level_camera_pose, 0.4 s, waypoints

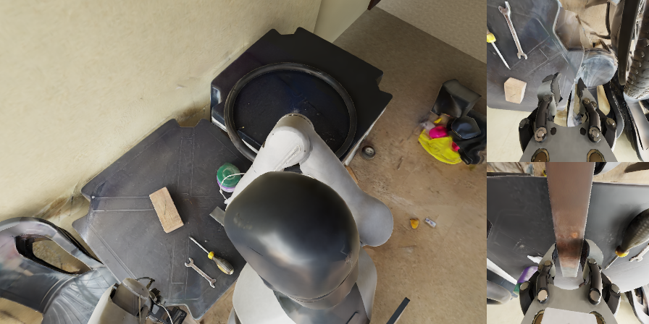R -5 1154 265, 0 100 0, -64 1 -77, 46. L -282 1037 14, 0 100 0, -51 0 -86, 27. Camera 1198, 0 90 44, 100 0 0
R499788316500600500436501423046 L430759254500600500449500414027

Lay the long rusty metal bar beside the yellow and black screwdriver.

R494787316500600500435500424001 L430759254500600499449500414028
